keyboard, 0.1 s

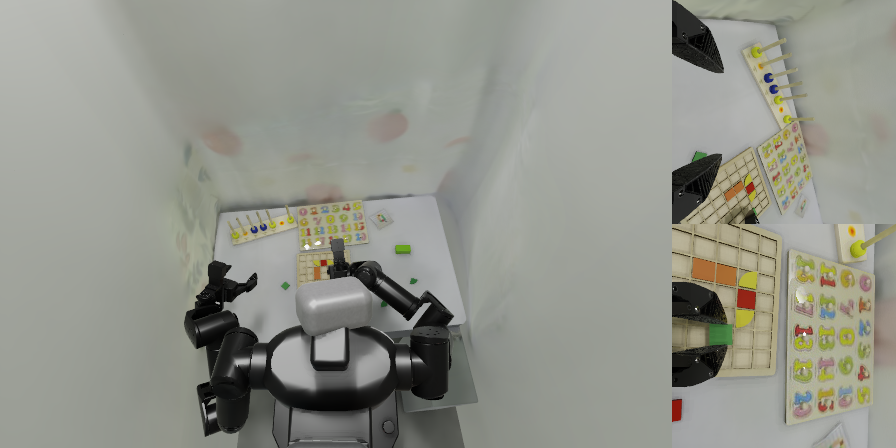R -11 1400 574, -7 87 49, 99 1 14, 24. L -348 1227 496, 25 60 76, 95 -1 -30, 92. Camera 1444, -1 87 49, 100 1 0

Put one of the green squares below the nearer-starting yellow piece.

R> a1 f2 w2 e1 x15
